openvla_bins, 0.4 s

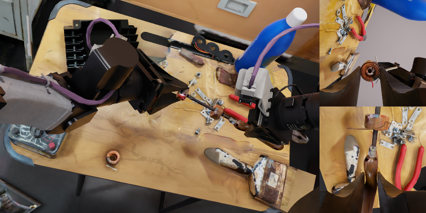R 178 43 685, -67 13 73, 30 -86 42, 19. L 34 -32 674, 70 -18 69, 42 -67 -61, 29. Camera 698, 24 -37 -90

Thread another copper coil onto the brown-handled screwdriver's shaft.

128 128 128 128 128 128 0 153 139 131 127 134 138 45
